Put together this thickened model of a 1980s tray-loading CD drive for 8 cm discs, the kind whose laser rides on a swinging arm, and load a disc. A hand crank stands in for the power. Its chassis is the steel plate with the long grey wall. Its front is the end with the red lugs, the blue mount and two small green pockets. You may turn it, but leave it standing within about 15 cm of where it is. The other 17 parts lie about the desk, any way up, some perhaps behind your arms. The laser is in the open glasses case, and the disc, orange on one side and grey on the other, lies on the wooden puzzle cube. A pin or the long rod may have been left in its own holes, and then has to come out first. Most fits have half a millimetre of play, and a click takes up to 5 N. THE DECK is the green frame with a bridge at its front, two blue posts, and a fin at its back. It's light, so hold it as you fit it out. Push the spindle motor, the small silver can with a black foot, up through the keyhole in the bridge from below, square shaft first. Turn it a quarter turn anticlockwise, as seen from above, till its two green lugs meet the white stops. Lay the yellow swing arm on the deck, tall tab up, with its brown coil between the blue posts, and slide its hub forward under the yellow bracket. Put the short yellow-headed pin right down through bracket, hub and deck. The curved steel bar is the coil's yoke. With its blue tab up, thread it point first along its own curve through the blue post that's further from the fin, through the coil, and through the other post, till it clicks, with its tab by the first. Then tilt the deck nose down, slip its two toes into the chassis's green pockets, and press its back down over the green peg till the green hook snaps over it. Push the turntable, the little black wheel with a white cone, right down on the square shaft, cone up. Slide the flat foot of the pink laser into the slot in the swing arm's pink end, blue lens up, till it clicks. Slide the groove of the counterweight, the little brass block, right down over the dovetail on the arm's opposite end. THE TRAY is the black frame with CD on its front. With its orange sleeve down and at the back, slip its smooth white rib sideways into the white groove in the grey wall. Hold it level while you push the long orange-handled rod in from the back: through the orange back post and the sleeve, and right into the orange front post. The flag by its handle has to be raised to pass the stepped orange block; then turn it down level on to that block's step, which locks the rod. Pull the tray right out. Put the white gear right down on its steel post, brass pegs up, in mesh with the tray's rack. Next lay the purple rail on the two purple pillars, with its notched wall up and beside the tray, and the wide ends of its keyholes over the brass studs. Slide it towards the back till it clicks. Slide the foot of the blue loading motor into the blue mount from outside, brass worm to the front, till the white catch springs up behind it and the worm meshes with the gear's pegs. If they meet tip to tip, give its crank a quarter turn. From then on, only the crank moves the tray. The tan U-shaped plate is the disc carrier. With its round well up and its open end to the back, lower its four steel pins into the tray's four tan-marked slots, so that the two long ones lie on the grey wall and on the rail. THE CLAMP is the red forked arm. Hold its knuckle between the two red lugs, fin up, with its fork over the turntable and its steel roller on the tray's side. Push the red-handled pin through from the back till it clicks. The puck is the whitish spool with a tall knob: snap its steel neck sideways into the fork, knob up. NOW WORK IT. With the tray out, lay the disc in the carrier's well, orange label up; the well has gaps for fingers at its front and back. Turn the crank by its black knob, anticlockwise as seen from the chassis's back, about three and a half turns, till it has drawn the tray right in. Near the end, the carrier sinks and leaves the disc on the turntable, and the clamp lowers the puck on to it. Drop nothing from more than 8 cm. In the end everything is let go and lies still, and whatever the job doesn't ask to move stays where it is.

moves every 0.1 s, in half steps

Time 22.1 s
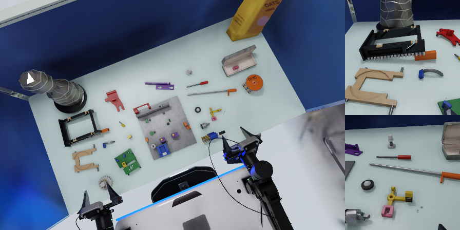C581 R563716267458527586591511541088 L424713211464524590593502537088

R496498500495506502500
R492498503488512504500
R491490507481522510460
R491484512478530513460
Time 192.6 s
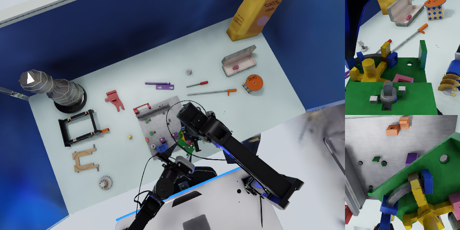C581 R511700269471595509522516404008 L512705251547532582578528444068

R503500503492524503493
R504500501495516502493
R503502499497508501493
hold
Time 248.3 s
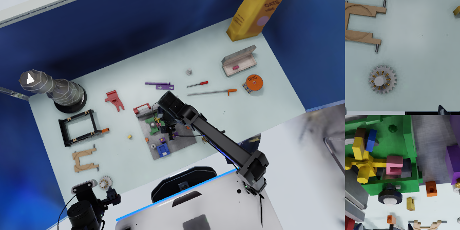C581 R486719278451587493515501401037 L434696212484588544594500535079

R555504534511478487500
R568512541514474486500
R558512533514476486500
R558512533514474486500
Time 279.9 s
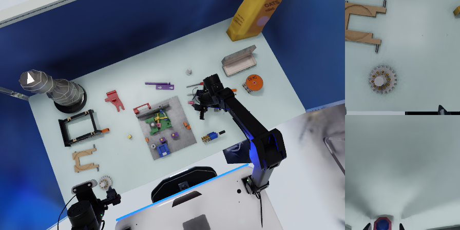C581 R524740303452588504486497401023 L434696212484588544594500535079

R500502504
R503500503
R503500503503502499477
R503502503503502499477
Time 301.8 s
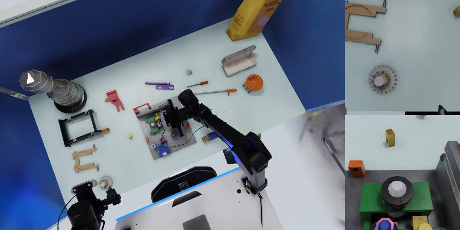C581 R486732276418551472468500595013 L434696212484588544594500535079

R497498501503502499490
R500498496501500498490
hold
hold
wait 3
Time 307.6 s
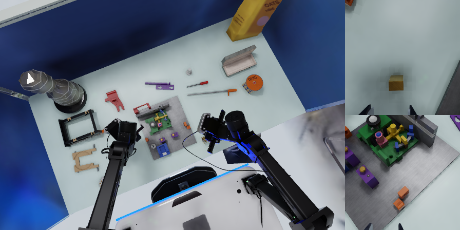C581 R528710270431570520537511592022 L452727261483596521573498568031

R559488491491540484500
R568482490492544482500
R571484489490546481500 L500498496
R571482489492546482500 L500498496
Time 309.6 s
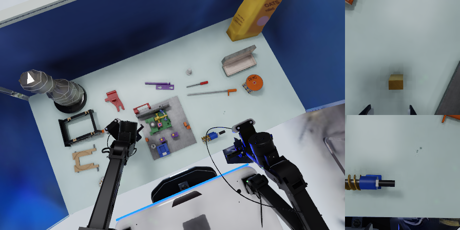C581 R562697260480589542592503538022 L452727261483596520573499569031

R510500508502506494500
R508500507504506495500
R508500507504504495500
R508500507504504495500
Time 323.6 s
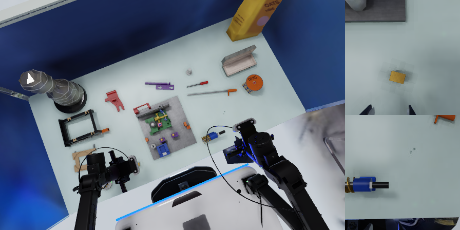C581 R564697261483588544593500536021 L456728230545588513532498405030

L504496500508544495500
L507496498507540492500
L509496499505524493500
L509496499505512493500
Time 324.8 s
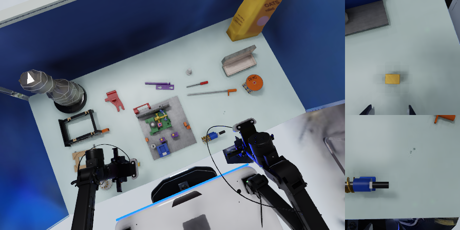C581 R564697261483588544593500536021 L456728230550587506512501401030

hold
L506510502
L512520502
L517530505
L517534505498500499500
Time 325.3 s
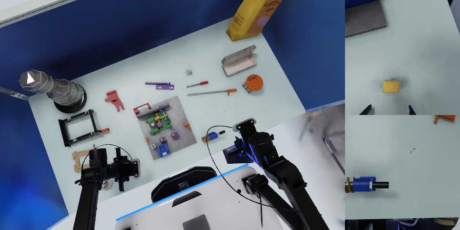C581 R564697261483588544593500536021 L458732230550587506511501401030

L513526505
L511522504
L511518504
L512518502
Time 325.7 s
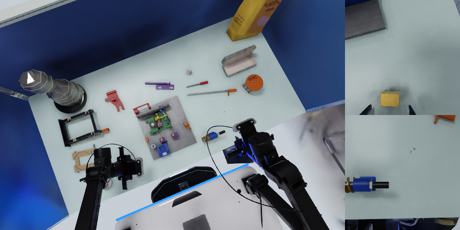C581 R564697261483588544593500536021 L460735231550586506511501401030

L510516502
L508516501
L508516501
L508514501
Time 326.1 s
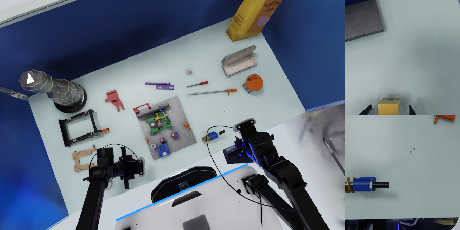C581 R564697261483588544593500536021 L462738231550586506511501401030

L506510502
L504504501
L502502501498500499471
L502502501498500499471
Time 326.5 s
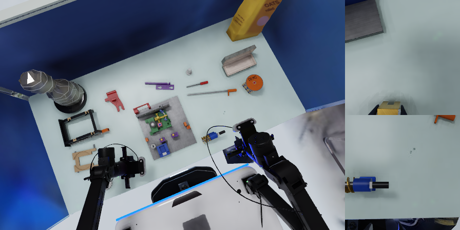C581 R564697261483588544593500536021 L462739231550586506511501401017

L500502500498500499484
L501502498498500499485
L500502500498500499485
L500502500500500500485
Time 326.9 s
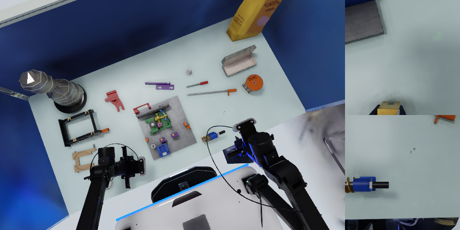C581 R564697261483588544593500536021 L463739231551586506511501401016

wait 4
L498486499
L498470499
L501450503500496500490
L505436510501492498490
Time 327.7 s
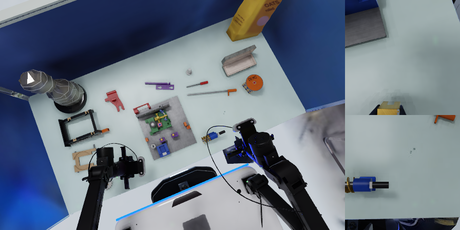C581 R564697261483588544593500536021 L462733232550586507512501401016

L510444523499480497490
L515456534499470497490
L519466544499460497490
L518468554501456498490
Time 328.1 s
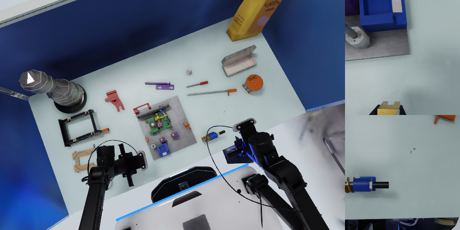C581 R564697261483588544593500536021 L465727237549586514530499405016

L517470560503452499490
L515470560502452501490
L515468560502452501490
L515468562503450499490
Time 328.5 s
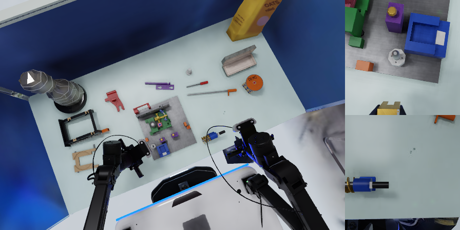C581 R564697261483588544593500536021 L468723247542587527555499417016

L515470562503450499490
L515470562503450499490
L515474562503450499490
L515476562503450499490
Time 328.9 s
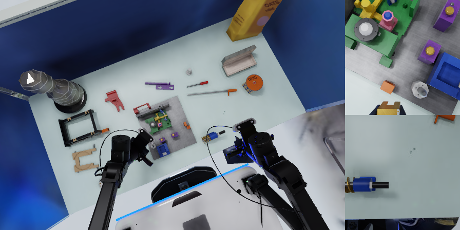C581 R564697261483588544593500536021 L472719257532587538577499436016

L513482561504450500490
L513488561504452500490
L513494561504452500490
L513498561504450500490
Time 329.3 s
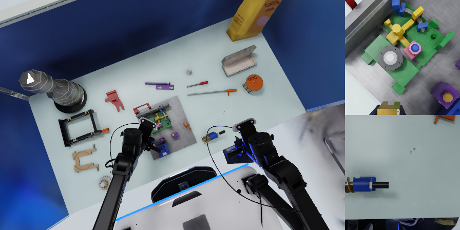C581 R564697261483588544593500536021 L474719265521587544590500457016

L513498561504450500490
L512496563505450498490
L513496561504450500490
L512498556504450500490
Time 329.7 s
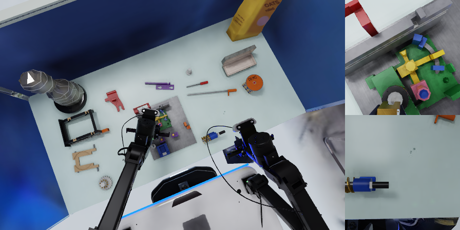C581 R564697261483588544593500536021 L478721277506587549599500488016

L511500554504450500490
L508498550504454501490
L501496535504466501490
L501496526504472501490
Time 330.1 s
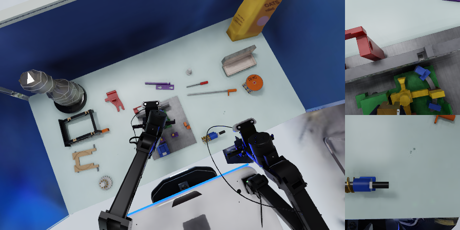C581 R564697261483588544593500536021 L481723284494587549599500512016

L500496528504474501490
L502496529504476501490
L502496522504480501490
L499492514504486501490
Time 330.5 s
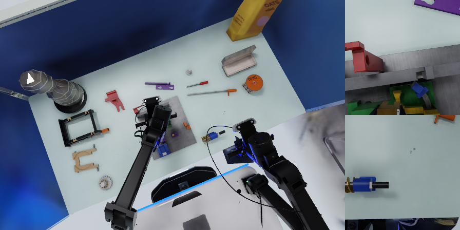C581 R564697261483588544593500536021 L482725287489587547597500523016

L498494512506490502490
L498498512506490502490
L498500516506490502490
L500500517506490502490
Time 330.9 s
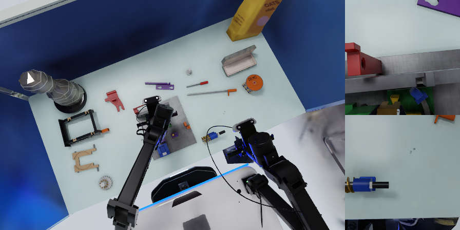C581 R564697261483588544593500536021 L482726289487587547596500528016

L497496514506492502490
L496492509505494504490
L497488507505496504490
L497486507506498502490
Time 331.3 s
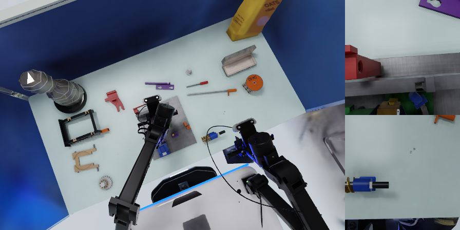C581 R564697261483588544593500536021 L482727289485587547596500529016

L497486507
L495488507
L495488507
L496490505
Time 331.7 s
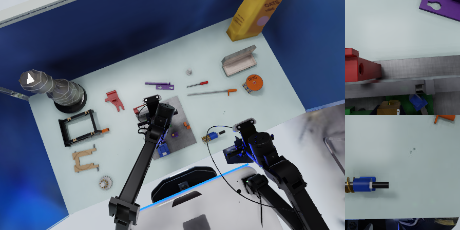C581 R564697261483588544593500536021 L482727290484587547595501530016

L499492504
L499492502
L499494502
hold
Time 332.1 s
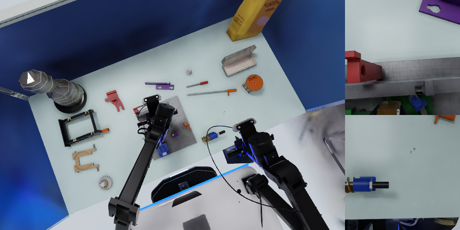C581 R564697261483588544593500536021 L482726290484586548595501530016

hold
hold
L498506499500490500490
L496512499500482500490
L497518497497482501490
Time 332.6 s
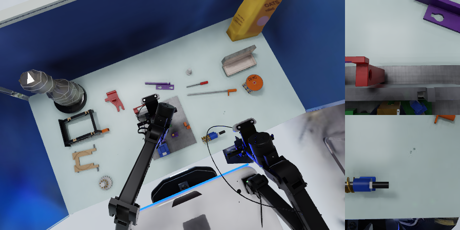C581 R564697261483588544593500536021 L481725291481585549593499536016

L499528491496482500490
L499528491496482500490
L498526493497482501490
L500520496497490501490
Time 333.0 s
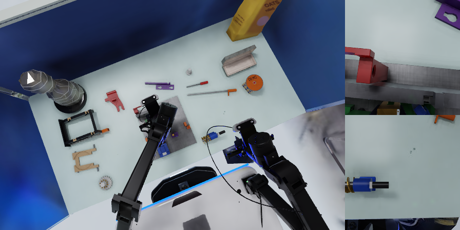C581 R564697261483588544593500536021 L481728290477586546589499546016

L500516496
L501512496
L501512496
L501512496
L501512496
L501510496
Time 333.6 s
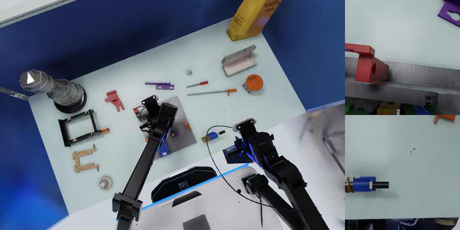C581 R564697261483588544593500536021 L481729290476586546588500547016

L501506496
L501504498
hold
L498508499
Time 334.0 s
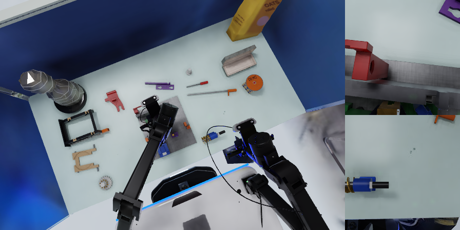C581 R564697261483588544593500536021 L481730290476586545588500547016

L500512500
L500510500
L499510502
L499512502
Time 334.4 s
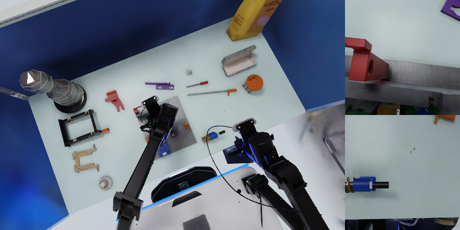C581 R564697261483588544593500536021 L481731290475586545588501547016

L502512501
L503512497
L501510496
L501510496
L501510496
L501510496
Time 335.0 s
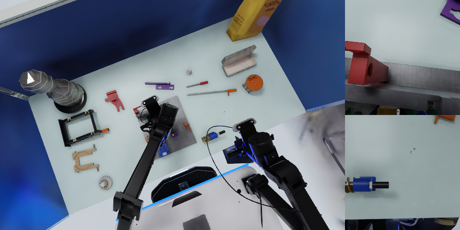C581 R564697261483588544593500536021 L480731290475585547588500547016

L502510494
L504508495
L507500498
L507498498
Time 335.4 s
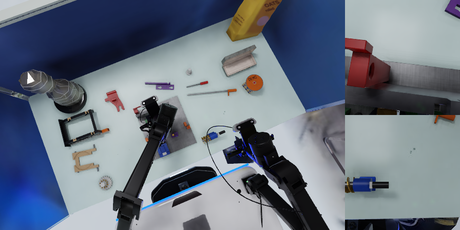C581 R564697261483588544593500536021 L480733290475586545588501547016

L507498498
L505498498
L505498498
L505498498
L505500498
L505500498
L505500498
L505500498
L503500497
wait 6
L500500500
hold
hold
hold
L500506500
L502512501
L502512501
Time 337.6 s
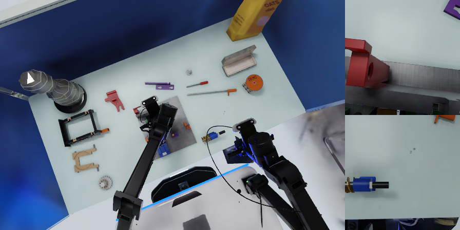C581 R564697261483588544593500536021 L480733290475585546588500547016

L503514499
L501516496496500499490
L501516496
L500516496
L500516496
L501516496
L500516496
L500516496
L501514496
L501512496
L500500500500500500490
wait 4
L500502500498500499490
hold
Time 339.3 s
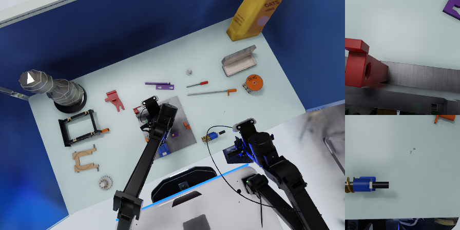C581 R564697261483588544593500536021 L480733290475585546588500547016

hold
hold
hold
L500502500498502499514
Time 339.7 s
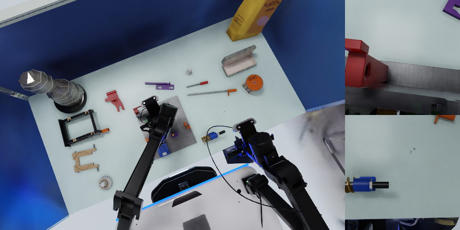C581 R564697261483588544593500536021 L480733290475586546588500547016

L500500500498502499506
hold
L477488510507494509500
L478488513507494509500
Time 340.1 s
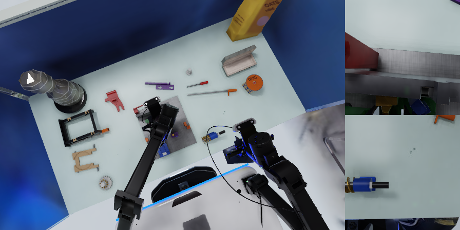C581 R564697261483588544593500536021 L483735288480588543590499544022

L480488514508494507500
L480488512508494507500
L487484506506496507500
L494478500505496504500
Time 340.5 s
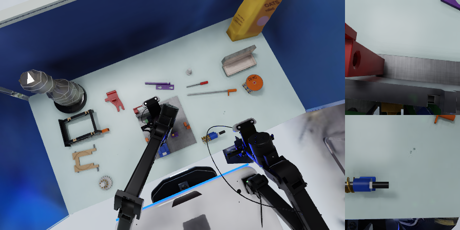C581 R564697261483588544593500536021 L481734289476587544589501546022

L502462488
L508446480
L516436476
L518440477
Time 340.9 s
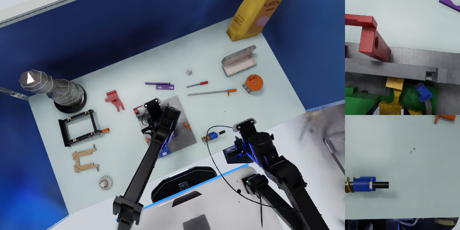C581 R564697261483588544593500536021 L483727285476587543589502546022

L509460488
L503474499
L499484504
L499484504
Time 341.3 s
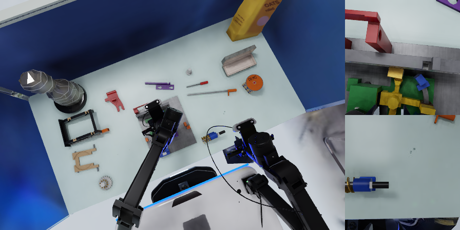C581 R564697261483588544593500536021 L484725284475587543589502546022

L499486504
L499484504
L500486504
L501492503
hold
